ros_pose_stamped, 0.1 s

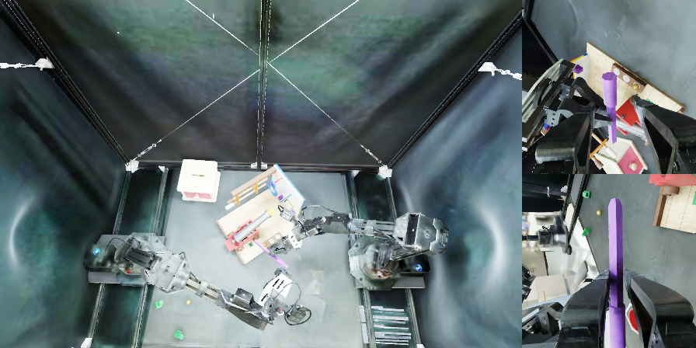R 10 -52 164, -34 82 -46, 39 -32 -86, 13. L -64 -80 190, 63 -30 -72, -56 47 -69, 37. Camera -209 9 1248, 44 -1 -90, 2 -100 2
right_pose: {position: {x: 0.0102, y: -0.0522, z: 0.1637}, orientation: {x: -0.812, y: -0.266, z: 0.039, w: 0.518}}
right_gripper: {position: 0.0128}
left_pose: {position: {x: -0.0643, y: -0.0802, z: 0.1902}, orientation: {x: -0.420, y: 0.825, z: -0.299, w: 0.230}}
left_gripper: {position: 0.0371}

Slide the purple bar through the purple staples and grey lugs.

right_pose: {position: {x: 0.0100, y: -0.0524, z: 0.1635}, orientation: {x: -0.811, y: -0.266, z: 0.040, w: 0.519}}
right_gripper: {position: 0.0000}
left_pose: {position: {x: -0.0673, y: -0.0828, z: 0.1952}, orientation: {x: -0.417, y: 0.828, z: -0.302, w: 0.222}}
left_gripper: {position: 0.0363}
